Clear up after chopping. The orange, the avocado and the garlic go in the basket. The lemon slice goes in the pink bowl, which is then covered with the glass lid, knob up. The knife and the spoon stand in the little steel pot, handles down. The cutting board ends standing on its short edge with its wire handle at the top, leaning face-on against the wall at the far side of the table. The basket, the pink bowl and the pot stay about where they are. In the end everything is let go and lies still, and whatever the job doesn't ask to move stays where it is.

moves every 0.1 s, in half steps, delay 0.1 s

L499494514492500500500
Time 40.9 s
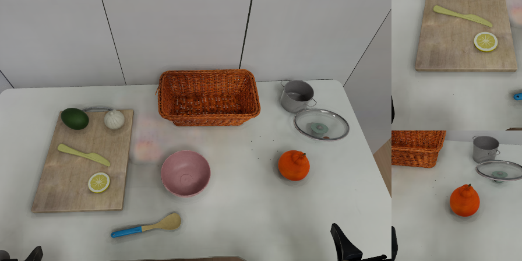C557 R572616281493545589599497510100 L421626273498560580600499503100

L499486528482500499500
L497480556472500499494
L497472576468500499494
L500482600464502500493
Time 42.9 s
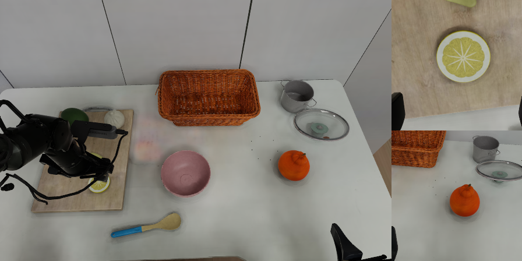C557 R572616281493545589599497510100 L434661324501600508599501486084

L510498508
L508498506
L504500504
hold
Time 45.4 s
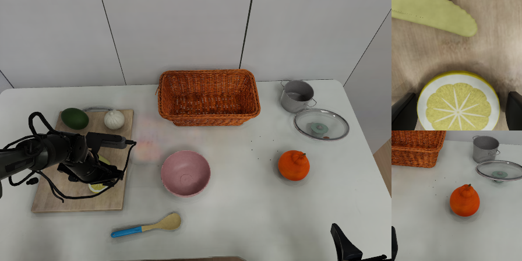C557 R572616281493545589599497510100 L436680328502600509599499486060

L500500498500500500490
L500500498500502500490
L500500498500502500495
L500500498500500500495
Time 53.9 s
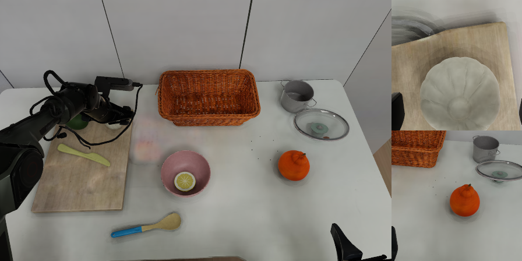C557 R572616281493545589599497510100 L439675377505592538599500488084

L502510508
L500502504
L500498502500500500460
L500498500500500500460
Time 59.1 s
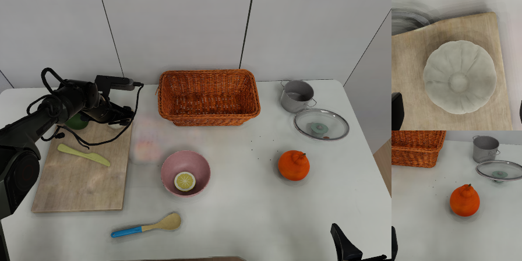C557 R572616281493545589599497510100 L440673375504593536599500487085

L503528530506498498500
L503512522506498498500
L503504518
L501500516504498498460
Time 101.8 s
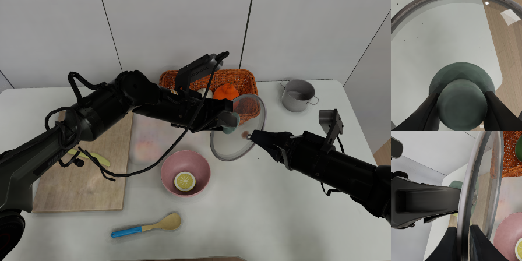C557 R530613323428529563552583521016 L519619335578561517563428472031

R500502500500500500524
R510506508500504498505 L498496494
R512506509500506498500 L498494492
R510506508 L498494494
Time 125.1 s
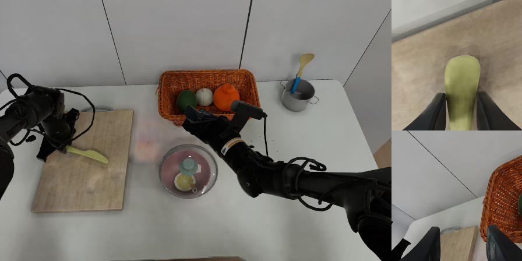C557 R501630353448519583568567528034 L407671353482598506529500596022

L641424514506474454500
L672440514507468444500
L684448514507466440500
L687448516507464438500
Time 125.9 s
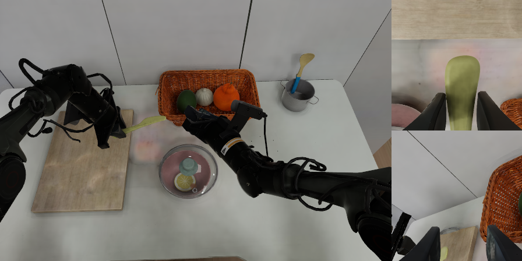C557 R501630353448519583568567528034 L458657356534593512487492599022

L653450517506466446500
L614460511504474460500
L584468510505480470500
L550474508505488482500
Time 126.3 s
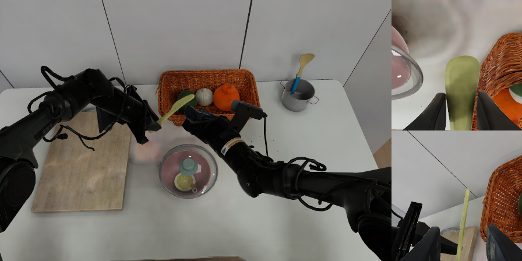C557 R501630353448519583568567528034 L477653357551583520470495595022

L528478505504494490500
L518480505504498494500
L514482503504498494500
L514482503504500494500
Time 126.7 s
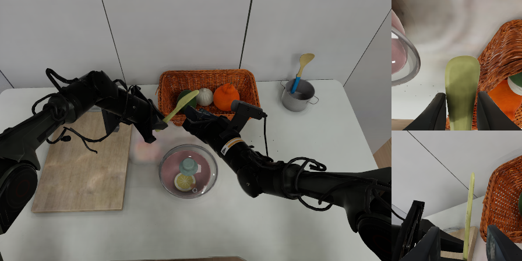C557 R501630353448519583568567528034 L479652358553582522468495595022

L514482503504500494500
L512486503
L510490502
L506494502
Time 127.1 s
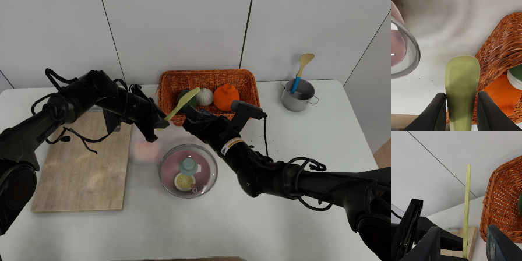C557 R501630353448519583568567528034 L481651358554581523467495594022

L502496502
hold
hold
hold
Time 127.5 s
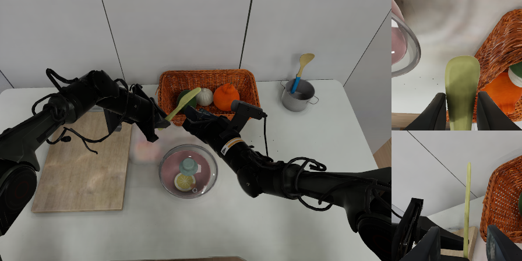C557 R501630353448519583568567528034 L481651358555581523468495594022

hold
R489504522
R478508541
R469514559
R465520567
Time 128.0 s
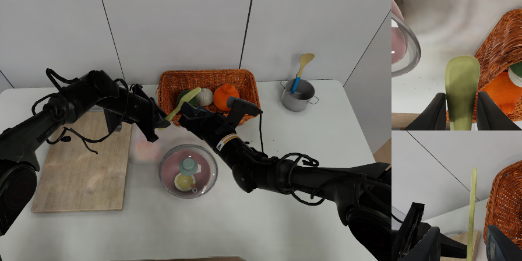C557 R497631358447517583568568529034 L481651358555581523468495594022

R478520555
R486516537
R497512520
R502508510
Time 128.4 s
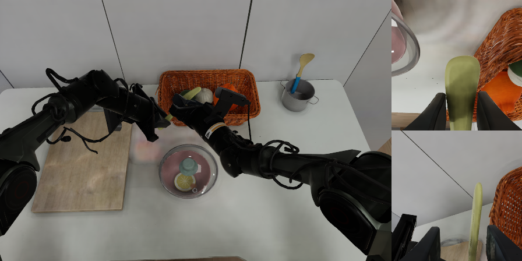C557 R492633365447518583568568529034 L481650358555581523468495594022

R506506506498502498495
R508506504498502498495
R506506504498500498490
R506504502498500498490
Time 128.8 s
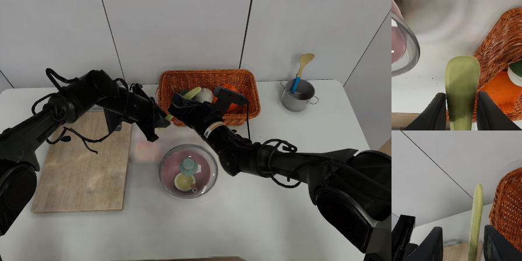C557 R492633365447518583568567529027 L481650358555581523468495594022

R506504502498500500490
R504502502500500500490
R502500500500500500491
R500500500500500500493
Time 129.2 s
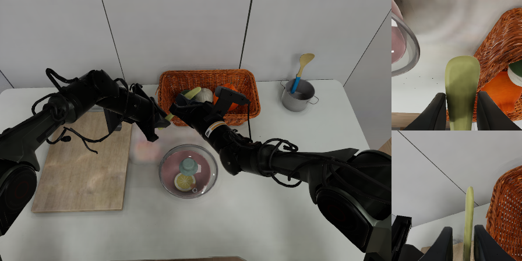C557 R493634365448519583568567528012 L481650358555581523468495594022

R500500500500500500494
R500500500500500500495
hold
hold
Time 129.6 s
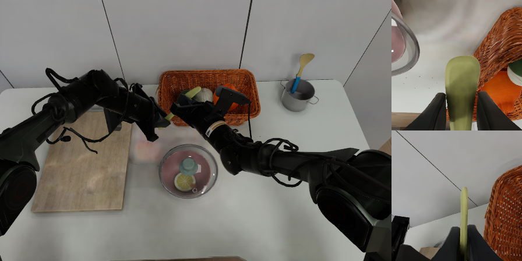C557 R493634366448519583569567528004 L481650358555580523468495594022

hold
hold
R500500498500500500505
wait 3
L500500500500500500520
L500500500498500500520
L500500500500500500512
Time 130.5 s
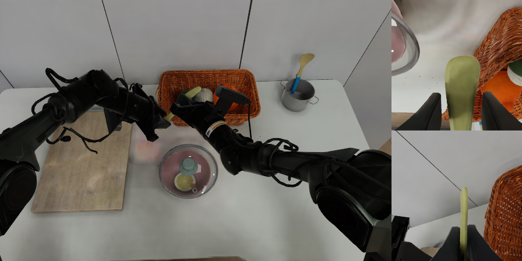C557 R493634366448519583569567528004 L481650358555580524468494594040

hold
L500504498
L500504498
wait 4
L484486495502504504500
L470472495506510506500
R512492507502502498500 L452468502521530517500
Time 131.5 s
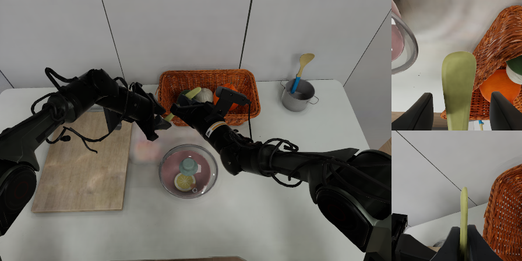C557 R494634365448519583569567527004 L480649359555580524468493595041

R524486511504502494500 L440472509533546527500
R553470522509506488500 L433492529550570540495
R580454536511508482500 L434510543560586549495
R610446547515510473500 L436524549564598555492
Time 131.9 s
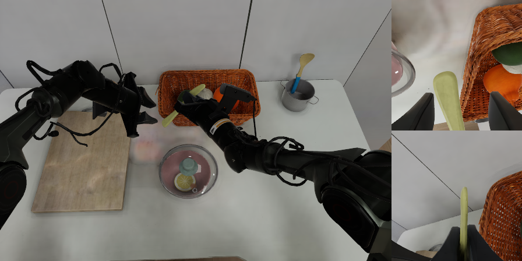C557 R500631368451518585572563528004 L471645362550583526503468595036

R628442554516512467500 L436540551561602561494
R640452558514514461500 L432544549557604563493
R645460561512514458500 L430544551555606565500
R647472565510516456500 L428542549553608564494
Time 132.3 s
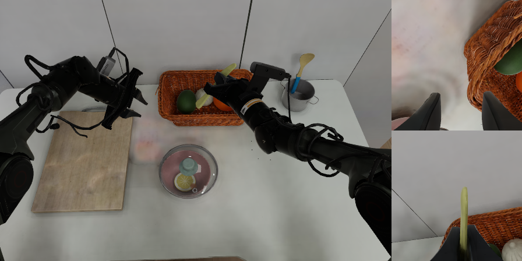C557 R522623378461520590585546526004 L461652371540587529563451561028

R649480567510516454500 L426540549551610566495
R649494569506516452500 L424540547545610568493
R649504571504516452500 L422538549543610568495
R645528573498516454500 L420538546539610570494
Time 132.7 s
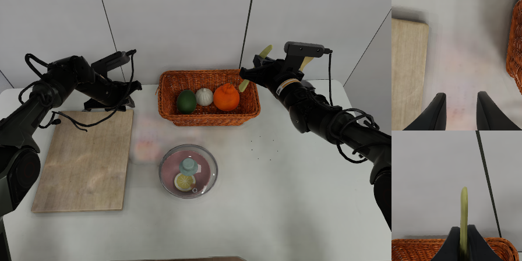C557 R547620389475522594595522520004 L450658378529590532595470498019

R643550572494516454500 L420538542535610570500
R629558566492514460500 L418538538531612571495
R618558557492512464500 L416538538527612571500
R586544542493508474500 L414536536523612573500
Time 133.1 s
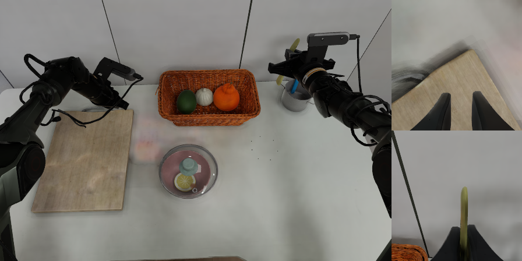C557 R569628400488529595599501512004 L439664385518592535578508438013

R563530531495506480500 L414536534521612573500
R533516518497504488500 L421532528515602567500
R518508511496502494500 L429530525509592562500
R508504504 L445520520506566546500
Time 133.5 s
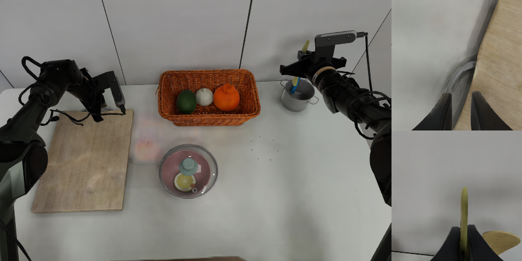C557 R576632403492532595599492511004 L427670390507593537522534409013

R508504504 L457514512504548534500
R508504504 L474508505501526520500
R508502504 L484504503500512510500
R508502502 L488502503500502506500
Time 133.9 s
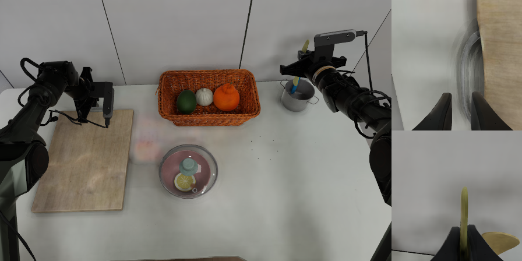C557 R576632404493532594599492511004 L423671391503593537498537407013

R506502500 L490502502
L490504500
L492504500
L494502500
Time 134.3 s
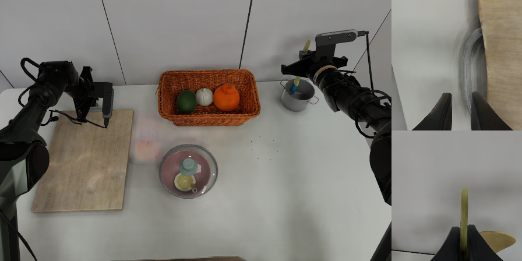C557 R577632404493533594599492510004 L422672391502593537497538407013

L496502498
hold
hold
hold
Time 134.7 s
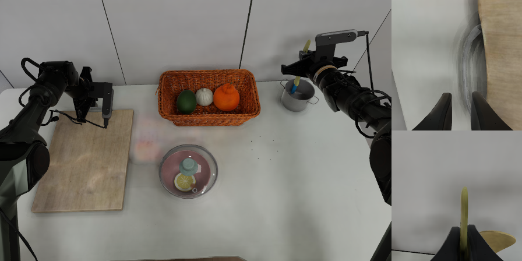C557 R577632404493533594599492510004 L422672391501593537497537407013

R496522502
R492546502
R490572502
R486592499
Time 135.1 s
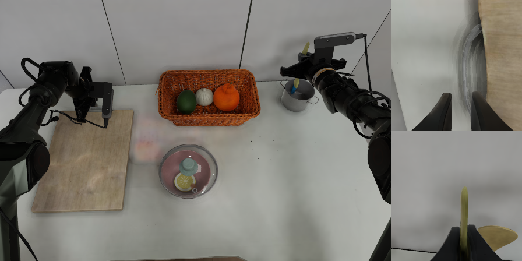C557 R577637404494533594599492509004 L422672391501593537497537407013

R482586499
R480572499
R474544499
R472524497
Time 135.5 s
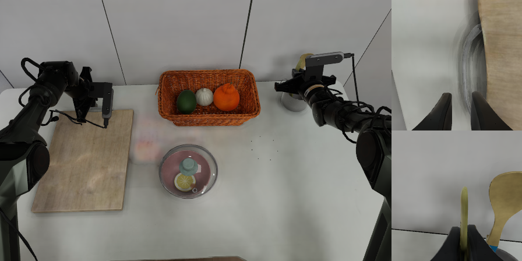C557 R576651404494535594599492509004 L422672391501593537497537407013

R472514497
R472510497
R476514497
R480516497
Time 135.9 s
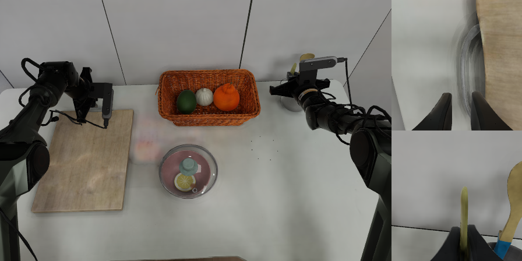C557 R573653404494534594599492509004 L422672391501593537497537407013

R484516495
R486514495
R486508495
R488506495
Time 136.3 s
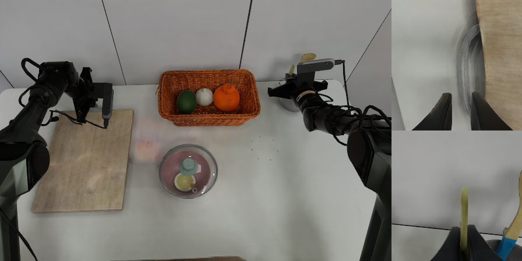C557 R573654404494533594599492509004 L422672391501593537497537407013

R488506495
R488506495
R488508495502500500531
R488506497502500500531
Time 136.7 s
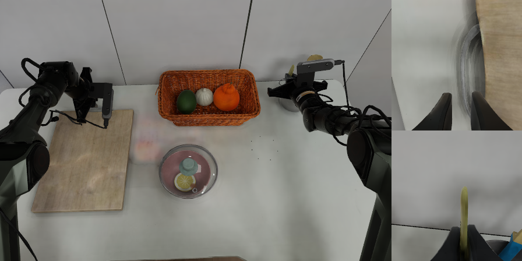C557 R572654404494533594599492509014 L422672391501593537497537407013

R492504498500500500520
hold
R502496500
R504496500
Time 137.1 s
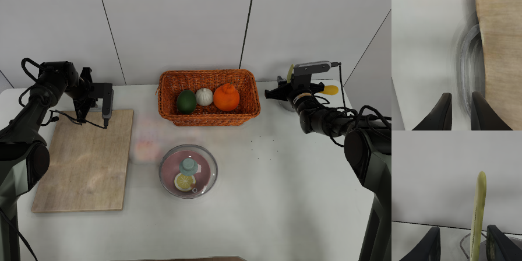C557 R571655403494533594599492510034 L422672391501593537497537407013

R504498500
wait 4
R501494488 L500516508
R501490474 L497534516
R504478448 L497550524
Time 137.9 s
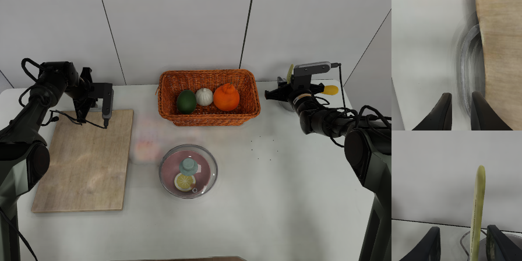C557 R571656401493534594599492510034 L422673391501593537497537407013

R505466430 L497560526
R510454404504500500506 L499552524
R513450388504500500506 L501542520
R515452389504500500540 L501526516
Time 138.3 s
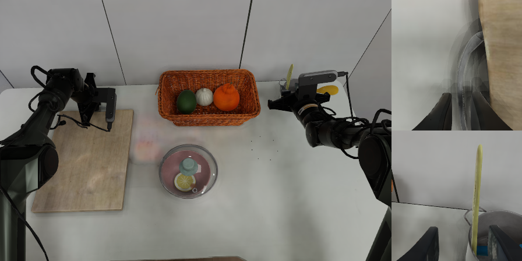C557 R571651386493535594599493510039 L421682395501593537498537407013

R513456394504500500540 L502518510
R509466422504500500540 L502512504
R506476446504500500528 L502510500
R505484474504500500515 L502510498
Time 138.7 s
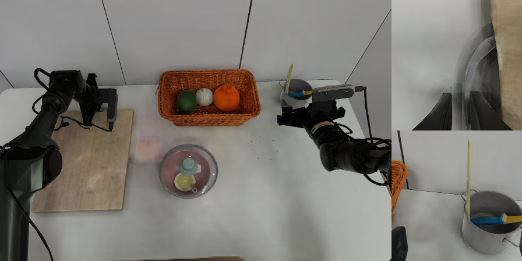C557 R573645372493534594599492510095 L421683396501593538498538407013

R505488488502500500505 L502510498
R504492498 L502510498498502500486
R502492500 L502510498498502500486
R502496500 L502506504502502500495
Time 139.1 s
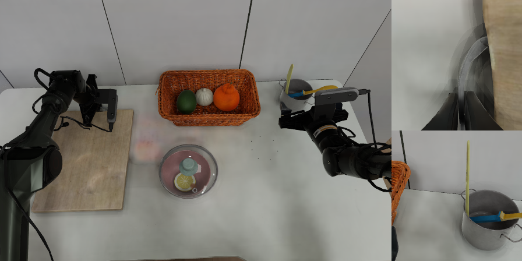C557 R573645370494533594599492510099 L421684395501593536499536407005

R502496500 L502506504502502500495
L502504504502502500495
L502504504
L502504504
